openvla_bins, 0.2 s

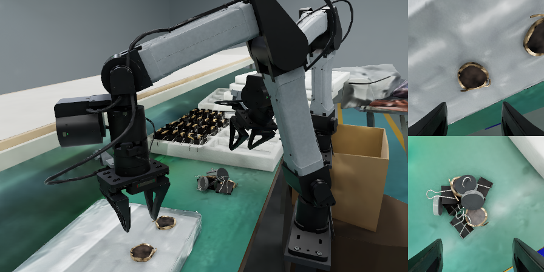R 99 22 831, -39 74 54, 82 1 57, 63. L -112 140 544, 5 96 28, 78 -21 59, 50. Camera 411, -1 -95 -32

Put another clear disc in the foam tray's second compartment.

128 131 129 127 128 129 163 128 123 126 130 120 127 127
